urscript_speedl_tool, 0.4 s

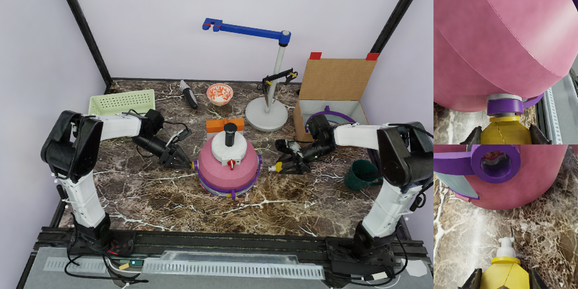R 234 821 463, -75 65 -11, 1 18 98, 42. L -96 768 441, 84 42 -34, 5 -70 -72, 42. Camera 863, 0 83 56, 100 0 0

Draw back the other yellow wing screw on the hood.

speedl(in_tool([-0.002, -0.002, 0.001, 0.01, 0.01, 0.01]), a=5) # right
rq_move(168) # right
speedl(in_tool([0.000, 0.000, 0.000, 0.00, 0.00, 0.00]), a=5) # left
rq_move(159) # left
